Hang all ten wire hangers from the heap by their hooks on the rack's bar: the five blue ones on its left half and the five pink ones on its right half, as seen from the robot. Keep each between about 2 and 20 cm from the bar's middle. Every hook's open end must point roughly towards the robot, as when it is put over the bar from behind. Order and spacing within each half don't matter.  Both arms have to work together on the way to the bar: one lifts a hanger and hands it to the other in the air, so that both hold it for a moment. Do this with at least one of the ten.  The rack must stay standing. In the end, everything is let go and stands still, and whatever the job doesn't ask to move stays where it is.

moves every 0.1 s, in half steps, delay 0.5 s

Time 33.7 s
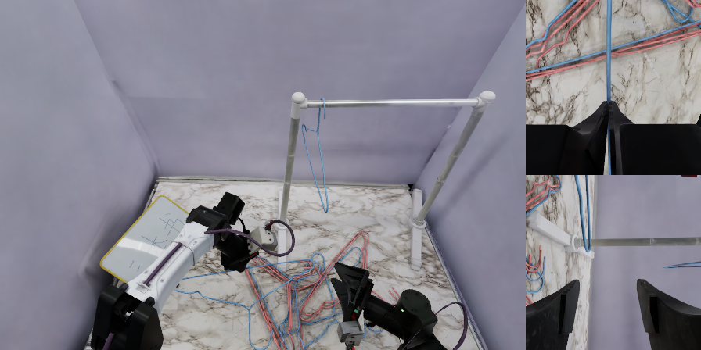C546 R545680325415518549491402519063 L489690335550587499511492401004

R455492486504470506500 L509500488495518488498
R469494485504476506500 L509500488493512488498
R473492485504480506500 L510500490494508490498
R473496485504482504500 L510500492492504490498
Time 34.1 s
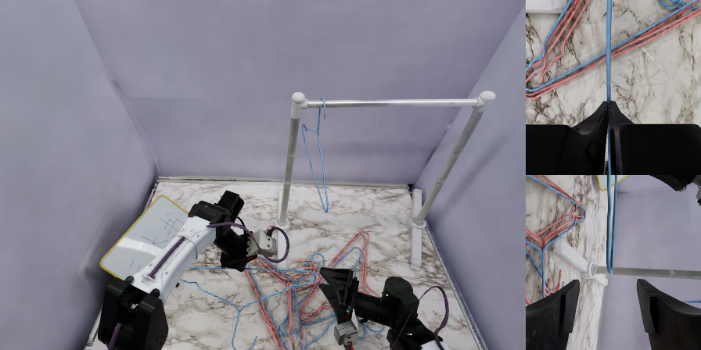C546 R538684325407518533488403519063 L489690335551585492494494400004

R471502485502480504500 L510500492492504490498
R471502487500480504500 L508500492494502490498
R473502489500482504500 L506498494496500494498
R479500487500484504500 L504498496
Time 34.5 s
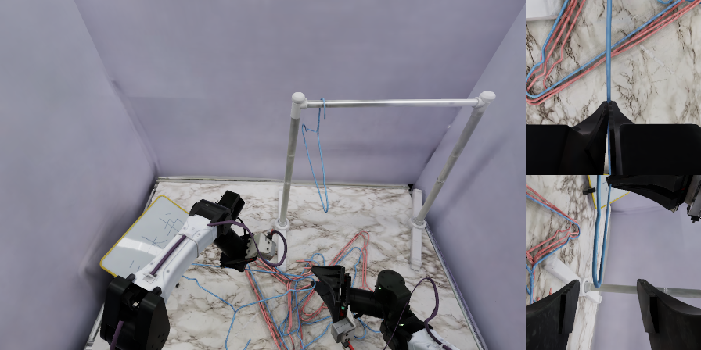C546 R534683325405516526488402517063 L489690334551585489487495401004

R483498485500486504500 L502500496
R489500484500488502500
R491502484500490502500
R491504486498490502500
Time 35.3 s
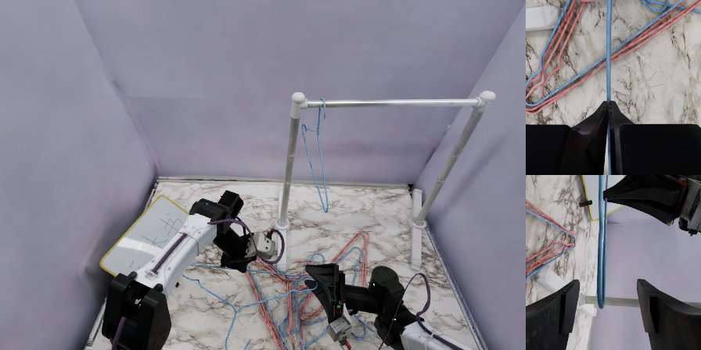C546 R530682326403514520488402515063 L490689334555582486486493401004

R500506496
R500506500
R502504500
R502504500
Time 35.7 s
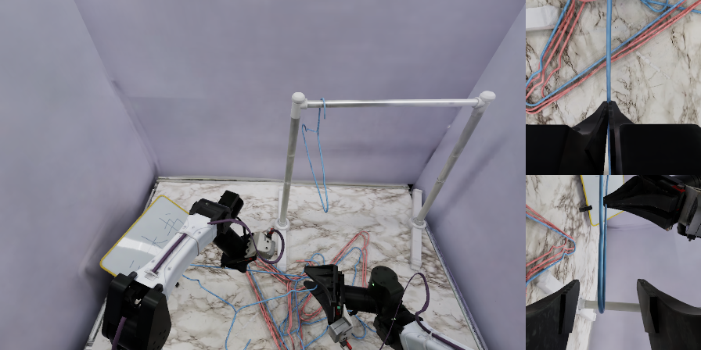C546 R529682324402514516489402514063 L490689334555582486486493401004

hold
hold
hold
hold
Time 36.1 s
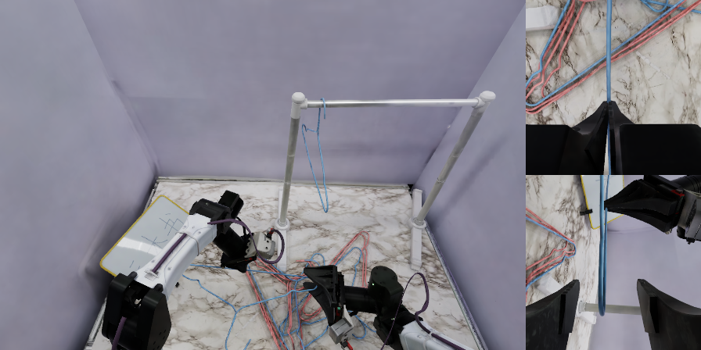C546 R529683324402514515489402515063 L490689333555582486486493401004

R502502500500500500460
R502504500498500500460
R502502500498500500460
R500502498498500500475
R500504498498500500480
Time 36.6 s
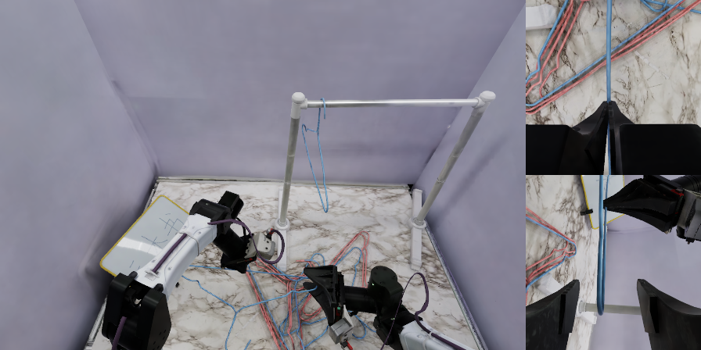C546 R529683324402514515489402515063 L490690333555582485486492401004

R498498500500500500494
hold
hold
hold
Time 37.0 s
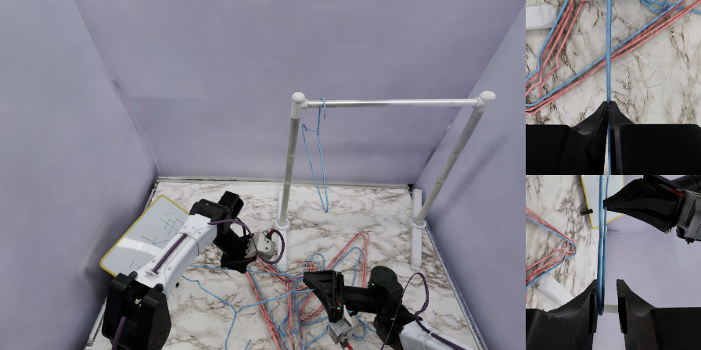C546 R529683324402514515488402516007 L490689333555582486486492401004

hold
hold
L498502502500502500527
L498502502500502500527
L500502502500502500524
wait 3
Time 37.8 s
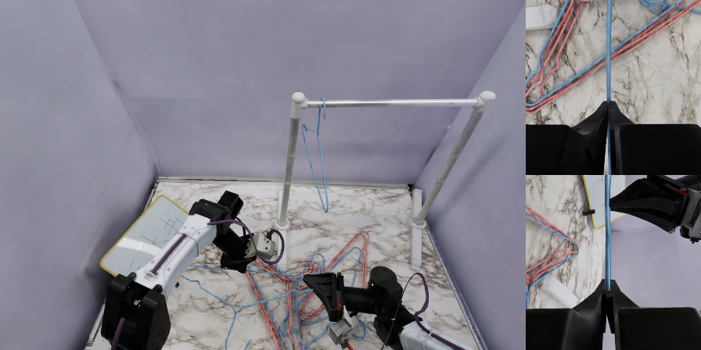C546 R529683324402514515488402516004 L490689333555582486486492401006

hold
L502482500506496498507
L502462500512492497507
R518496499 L502436502520484497505
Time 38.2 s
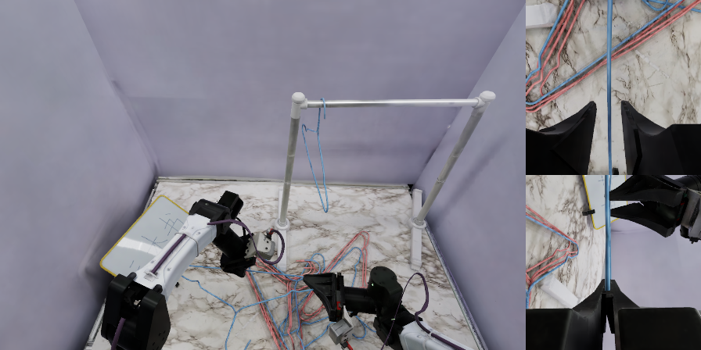C546 R529683324402514515488402516004 L490689333555583486486493401030

R538494496500502500497 L500412504530478497500
R564496489494506502497 L502402506536474494500
R581500482488508503497 L504404508538472494500
R589518472476510505497 L504424510532468494478
R588538464464510506497 L505444514526462495478
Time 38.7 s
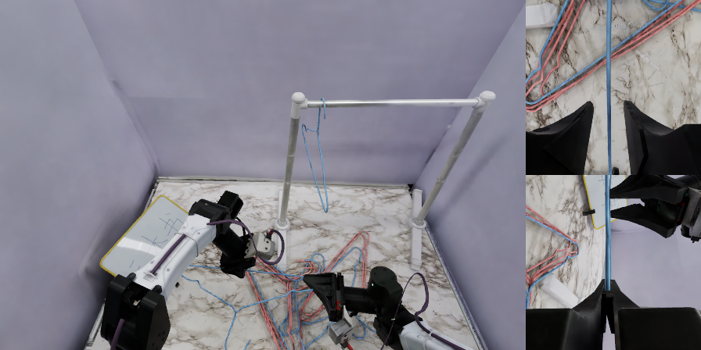C546 R529684324402514515488402516004 L489688333555583488488494401036

R558544463466504506497 L503470514516470495484
R552548463458506508497 L503484514512466493500
R552550462452510510497 L505488516512462491500
R564554463447516513497 L507490514512458489500
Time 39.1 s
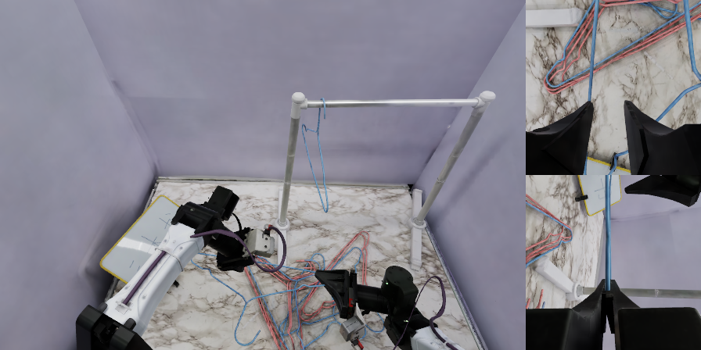C546 R540679325404512524492402516004 L490673333557582508497512401031

R568554465445522513497 L509484516511454485500
R562554463443520517497 L511484520511452483500
R560552463441520519497 L511490522509450484500
R561540467445522521497 L513496519507450484500
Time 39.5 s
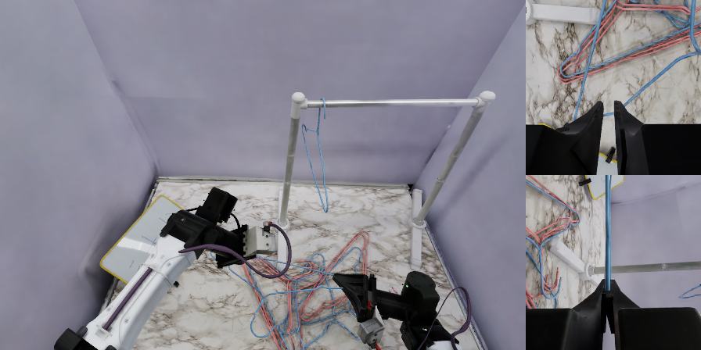C546 R551681323406513530496404529004 L489671333555581520511517402015

R559522471451522520497 L515498519505450484500
R557512475455524522497 L515498519505450484500
R555508475457526526497 L515500519503448484500
R553500477459528528497 L515502517503448484500
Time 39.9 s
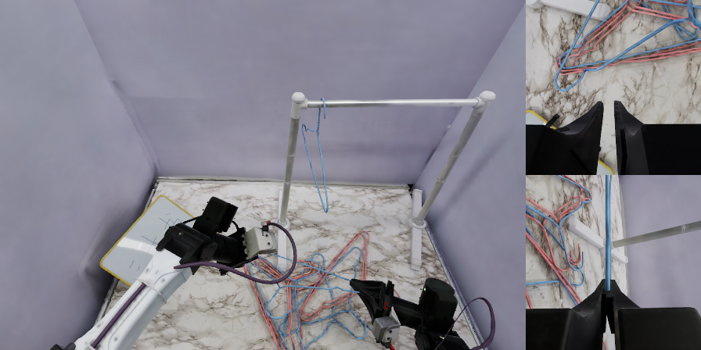C546 R563687321411517543507413548004 L489672332553579531529518406015

R553492481463530528497 L515502517503448484500
R554482489465530528497 L515502515503448484500
R556480493467534526497 L515500517503448482500
R556480497467536526497 L515500515503448482500
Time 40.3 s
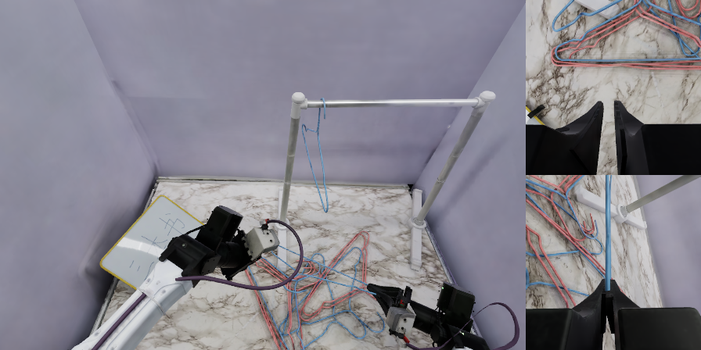C546 R576689320419523555521425563004 L491675332548578539547515413015

R558480499465540528497 L515502515503448482500
R554474507465542528497 L515502515503448482500
R551466512467542528497 L515504515503448482500
R541458522469544525497 L515506517503448482500
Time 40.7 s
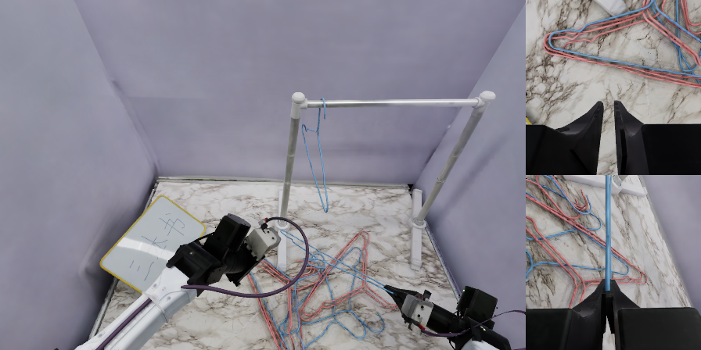C546 R586685320428525565539436567004 L492679331541579545564511424015

R537450530471546523497 L515508515503448484500
R522444541471548523497 L517512515501448484500
R508436550473548523497 L517516515499446484500
R495434556475548521497 L515520517499448486500
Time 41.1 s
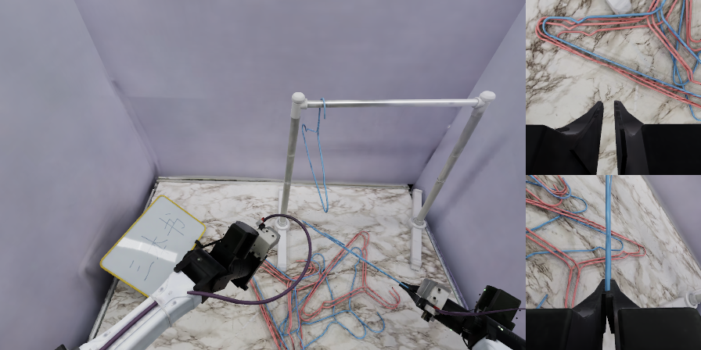C546 R594682321440530574557451566004 L493682330534580550578506437015

R489432559477548521497 L513520515499452486500
R490444553481544517497 L511516516501458488500
R486450553483542517497 L511514516502462490500
R482454553485540515497 L511514516502462490500
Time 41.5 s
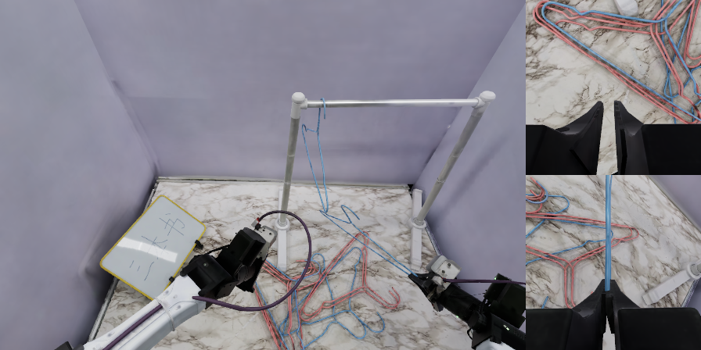C546 R597673326453536580573465559004 L495684329527580554589501454015

R473450555487538513497 L511516514502462490500
R467446556488536511497 L511516512502462490500
R468448554488536511497 L509516512502462492500
R468450554488536511497 L508518510500464494500
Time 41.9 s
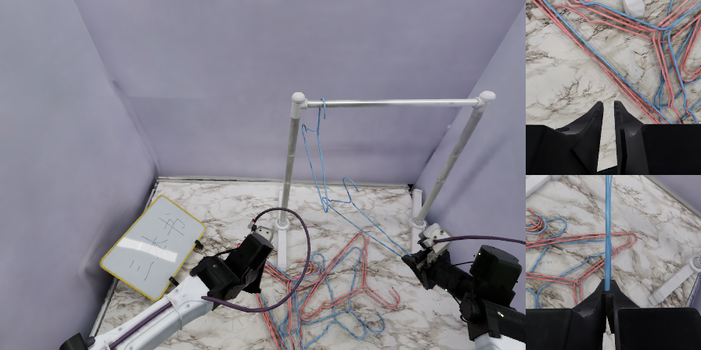C546 R591663333462542583584477550004 L496687328521581555595496470015

R488468537490530508497 L504514510502470496500
R486468537492530506497 L502512510502470496500
R480466537494528506497 L504508510502468494500
R466450548494530508497 L504512510502466494500
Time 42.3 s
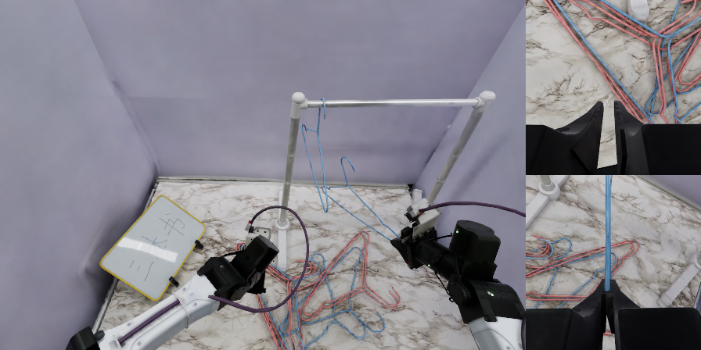C546 R582654342469545584590484541004 L498689328516582555598492483015

R472462537498522506497 L505510512502472496500
R478464535500524506497 L507508512504472496500
R480462535500526506497 L507508512504470496500
R466446546502528506497 L509510512502468496500
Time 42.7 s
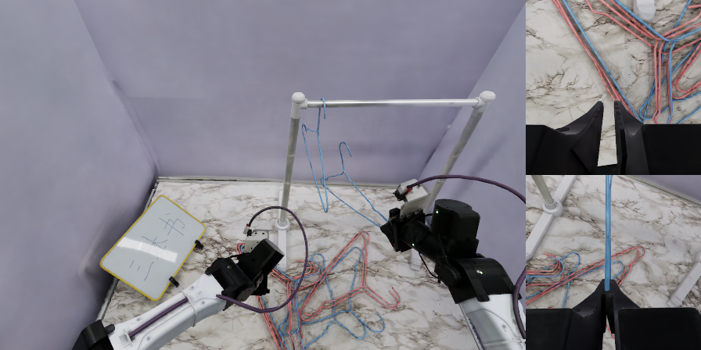C546 R577648347478548585594489531004 L498692328511583554599491494015

R472458537504522506497 L507504514504472496500
R476460533508524506497 L509504516504472496500
R479458529512526503497 L511502516506470494500
R470438539518526505497 L515506515506468494500
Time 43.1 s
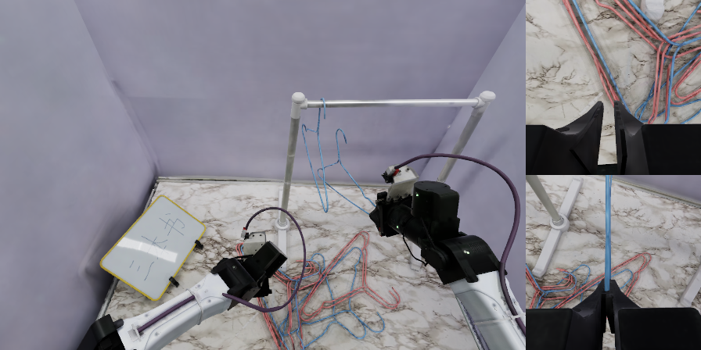C546 R569642353482548586597494524004 L499696327506585552599490504015

R464424542522522505497 L515514513502464496500
R478426539520520503497 L513516515502462498500
R492432534518520501497 L513514515502464498500
R499444522516516499497 L511516516504466500500
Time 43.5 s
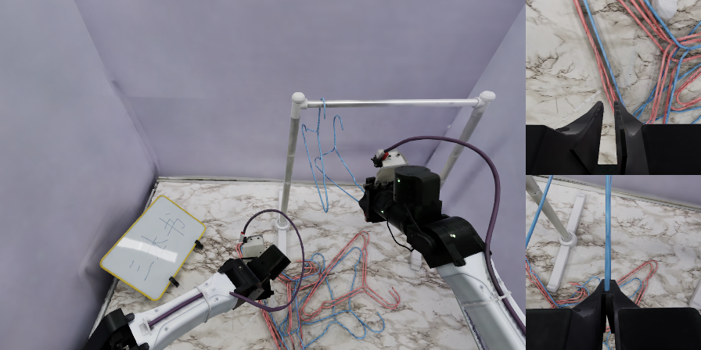C546 R562635358487546588599497516004 L499699326501587549598490515015

R501456512514512499497 L509516514504470500500
R502466508512510497497 L509514516506474500500
R502468508510508498497 L507510516506478502500
R502476510508508498497 L507504518508482502500
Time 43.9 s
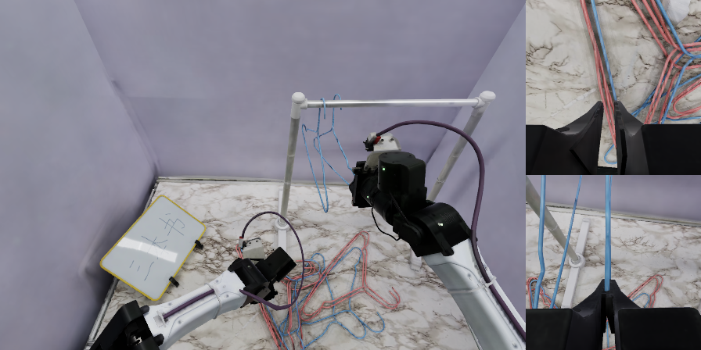C546 R554623363491536593599499511004 L500704325495589544596491528015

R500484506508506498497 L507502518508486502500
R500490502506506496497 L505502520508488504500
R498490498508504496497 L505504520508490504500
R498488496508504498497 L505506518506490506500
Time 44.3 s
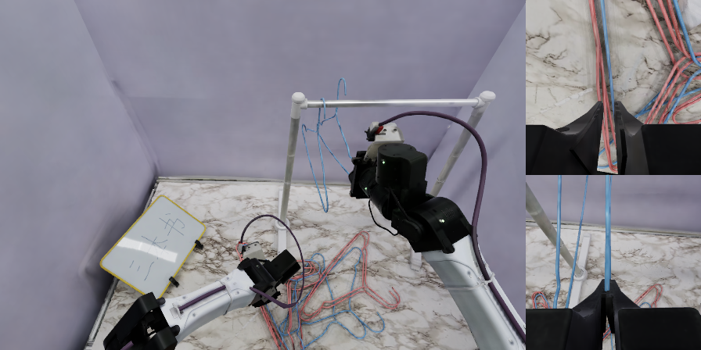C546 R553617364493530595600499508004 L501708324490591541592493538015

R500486496508506498497 L505504518508492504500
R504486498510506498497 L505498518508492504500
R508484500510506500497 L505492520510494502500
R512486501508506500497 L505490518510494502500
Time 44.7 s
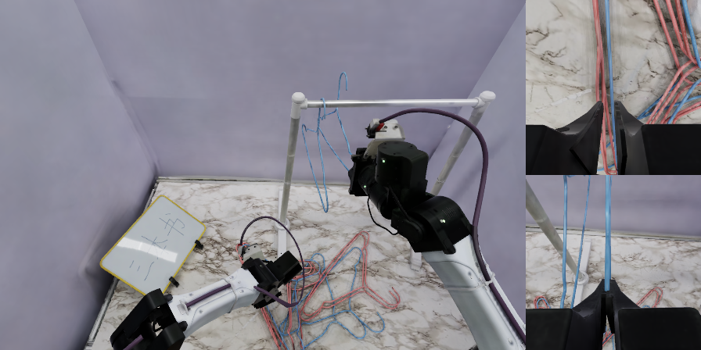C546 R552615363493529596600499507004 L501711324488591539591495541015

R514480501510506500497 L505490518510494502500
R514478501510504500497 L505490518510494502500
R512478501510504500497 L505490518510494502500
R512480499508504502497 L503492516510494502500
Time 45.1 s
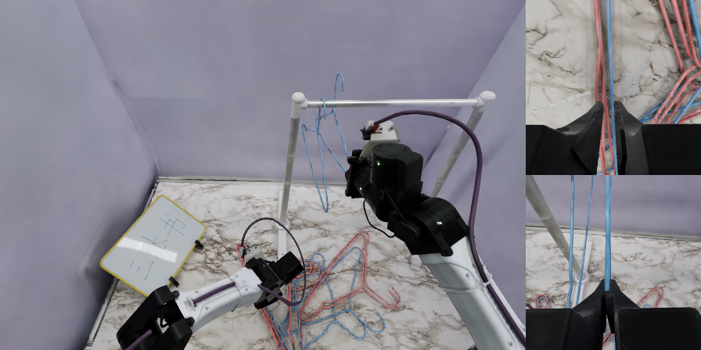C546 R550616362494529595600497507004 L501712324487592537591496542015

R508484500508502500497 L501496512508496502500
R506492502 L498498506
L498500504
R498502502
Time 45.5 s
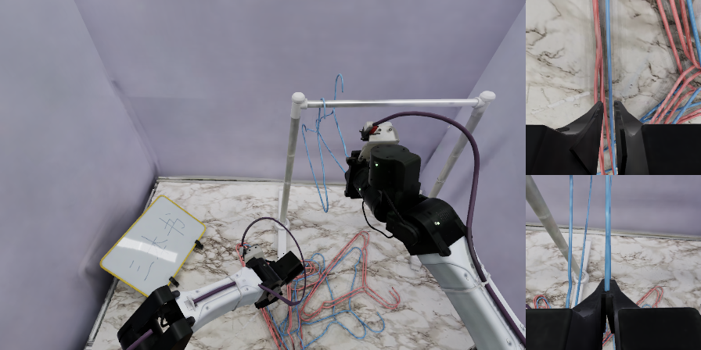C546 R550616363494528596600498507004 L502712325486591539590495543015

R498506502
R498506502
R498506502
R498506502
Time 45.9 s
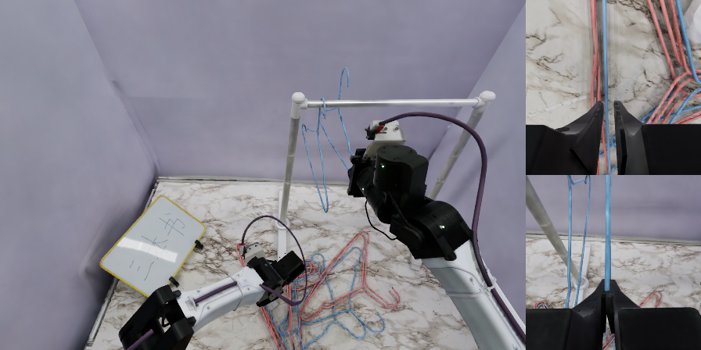C546 R551613362495524597600498505004 L502711327484590541589495545015

R498506502
R498506502
R498506502
R498506502
R498506502
R498506502
R498506502
R498506502
R498506502
R498506500
R492506492498502500497 L500510498496500502500
R485504483 L500520498494500504500
R477504475 L500528496492500506500
R473502469 L502532498492500506500
R473496469 L504526498494500506500
R475492469502504502497 L506520500494500504500
R487494477506504504497 L506516502
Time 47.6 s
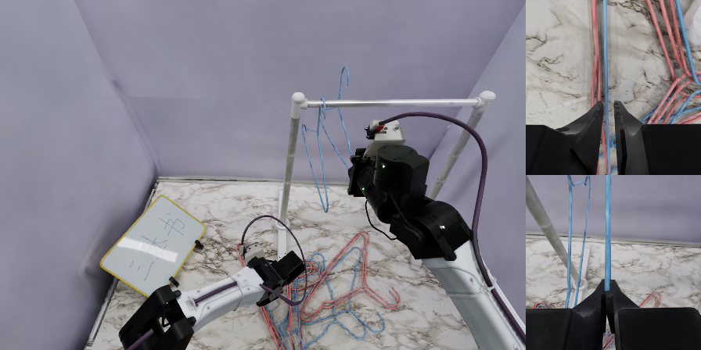C546 R551613362495524597600497505004 L502712327484590541589496545015

R497496482508506506497 L508512504496500502500
R505514486508506508497 L510506504
R511514479512506509497 L510504504
R509510478519504513497 L510500504
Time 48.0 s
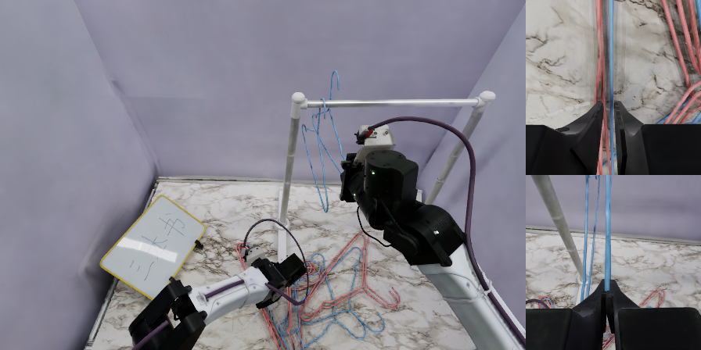C546 R545614358493525597600496508004 L501717326479590538589502545015

R509514478521504511497 L510496504
R503514488521504511497 L510496504
R502510496520504509497 L510496504
R502504500518504507497 L510496504
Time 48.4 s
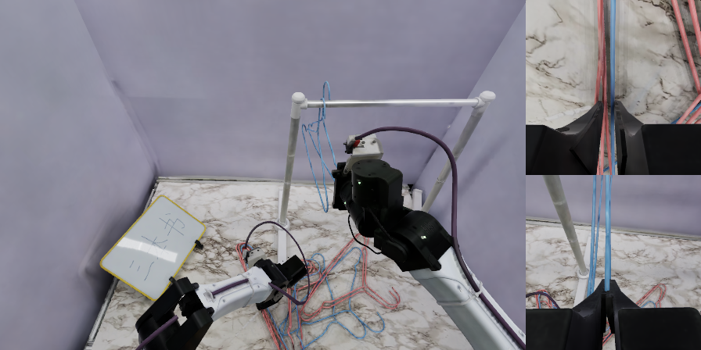C546 R543620357494527596600494508004 L500720326477590536589505545015

R504496498516504505497 L510496504
R506496496512504503497 L508496504
R508498494510502502497 L504496500
R510500492508502502497 L502500498
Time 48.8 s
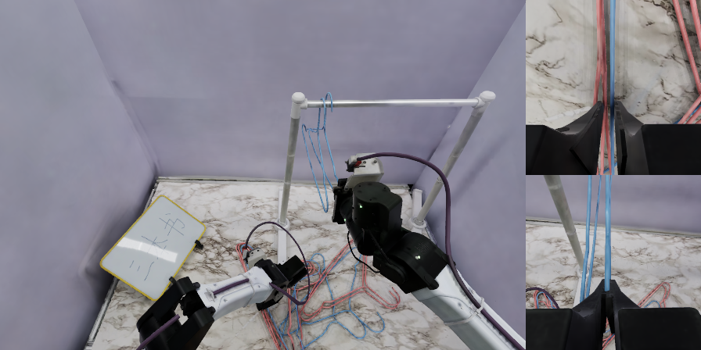C546 R544628355494522597600496507004 L500720326477590536589505545015

R510502492506502500497 L500500498
R510504494
R508508494
R508506492
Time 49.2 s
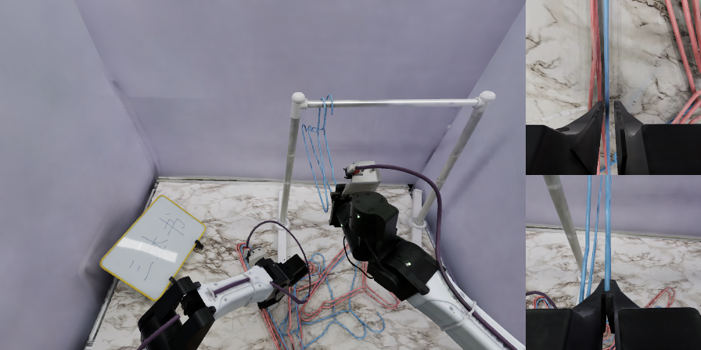C546 R543630356494518598600497507004 L502719326478591536589503545015

R508504490
R510502490
R510502492
R510502490
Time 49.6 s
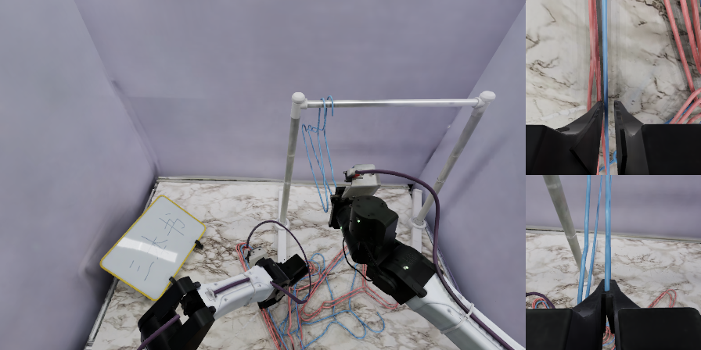C546 R543631356494516599600497507004 L502719326479591536589503545015

R508502490
R508500492
R508498496
R504498496
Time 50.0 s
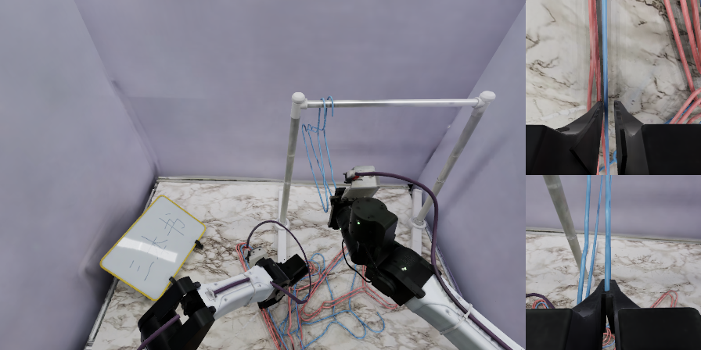C546 R543632356494515599600497507004 L502719326479591536590503544015

R504498498
R502498498
hold
hold
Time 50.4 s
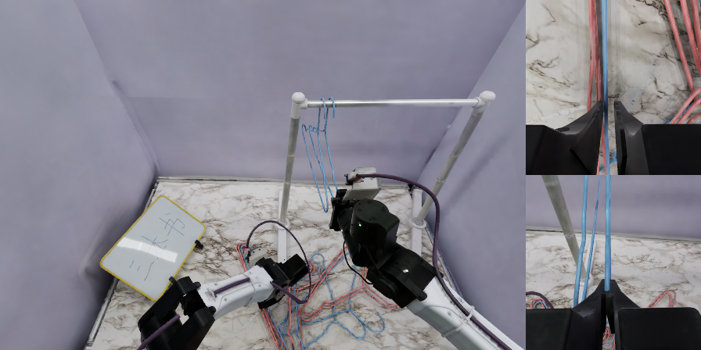C546 R544632355494515599600497506004 L502719326479591536590503544015

hold
hold
R500498500500500500515 L500500500500500500486
R500498500500500500515 L500500500500500500486
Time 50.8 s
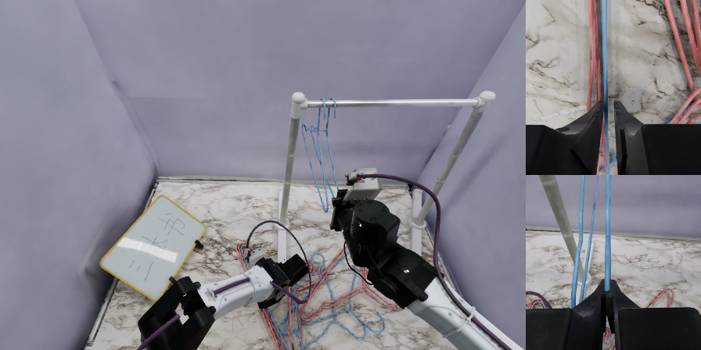C546 R545632355495515599600496506004 L502719326479591536589503545015

R500498500500500500514 L500500500500500500492
hold
hold
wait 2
R499498476
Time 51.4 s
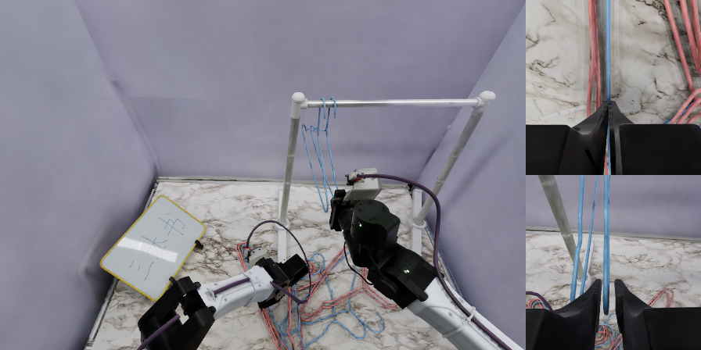C546 R545632355495516599600496505018 L502719326479591536589503545003

R500500452
R503504426 L498488500
R508512412502500500500 L500478500
R513516425 L500472500
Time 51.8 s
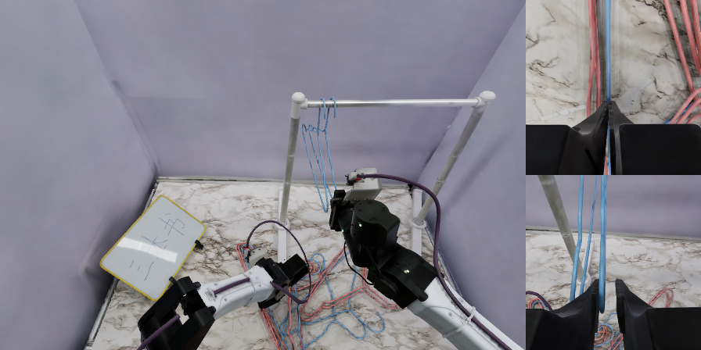C546 R545632355495516599600496505018 L502719326479591536589503545003

R511538443504494490500 L496448500500506500498
R510556461507486482500 L490428498498512500498
R505572480513478473540 L484406501498526498498
R494560492519468471540 L478388505500538496498
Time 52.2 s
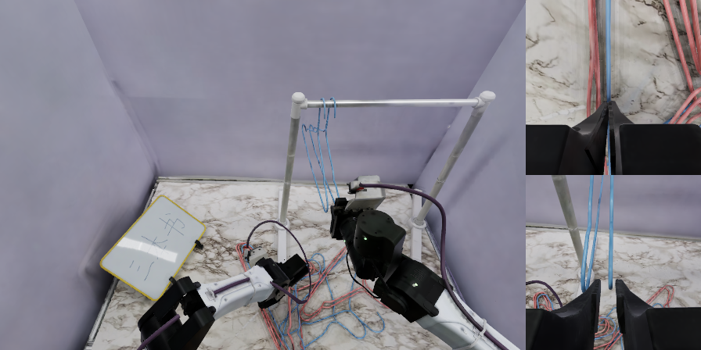C546 R544630345492514599600496508018 L502719327479591536589503545003

R482542505523462473534 L472394507500548496497
R480534511525458475507 L467410512500554496497
R483532513527460473500 L467436512498558498497
R480530507529458473500 L470452509496562498497
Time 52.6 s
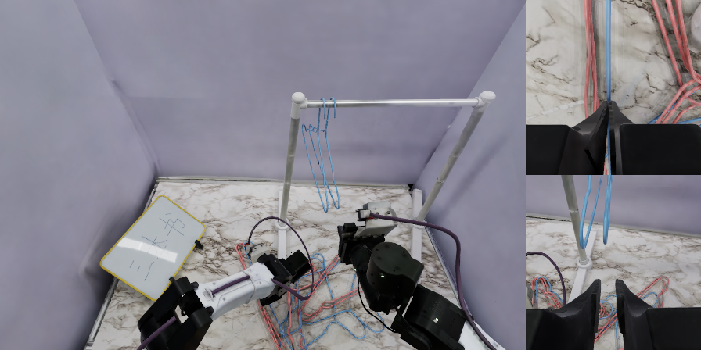C546 R547638335489513599599489512029 L503713327480591537591503541004

R478528503529458471500 L474462509498564496497
R478526499531458469500 L480466511500564492497
R480522497530460467500 L482468511502564490497
R482522493530460467500 L482474509502566492497
